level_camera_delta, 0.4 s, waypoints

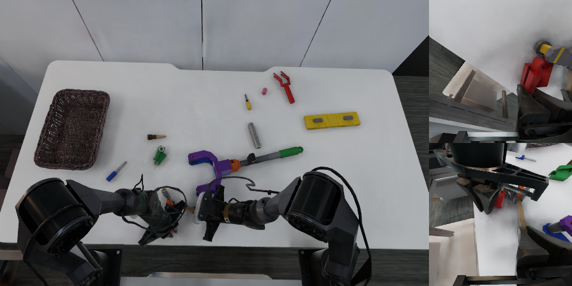R -29 879 162, -69 71 16, 24 1 97, 9. L -108 880 101, 21 96 -19, 70 -1 71, 10. Camera 903, 2 91 41, 100 -3 0

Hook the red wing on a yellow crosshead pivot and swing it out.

R500500500500500500491 L494500506500500500490
